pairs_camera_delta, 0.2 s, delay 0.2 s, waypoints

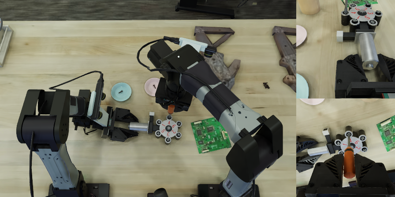R 75 32 811, 1 41 91, 96 27 -12, 20. L -46 105 907, 95 19 24, -9 92 -38, 29. Camera 893, -1 -38 -93

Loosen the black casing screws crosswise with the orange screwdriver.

R: position x=+0 y=+1 z=+1 rotation rx=+0.0 ry=-0.2 rz=-0.1 grip=-20 | L: position x=+0 y=-1 z=+0 rotation rx=-0.3 ry=+0.2 rz=-0.2 grip=-29
